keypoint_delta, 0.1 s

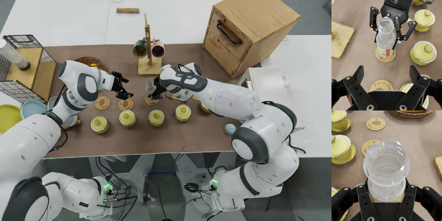R -91 929 506, -71 71 5, 7 0 100, 63. L -187 824 466, 58 79 21, 34 0 -94, 87. Camera 1025, 0 92 38, 100 0 0

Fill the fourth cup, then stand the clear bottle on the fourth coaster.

R501500500503500541497500460 L500500500502500496499500504
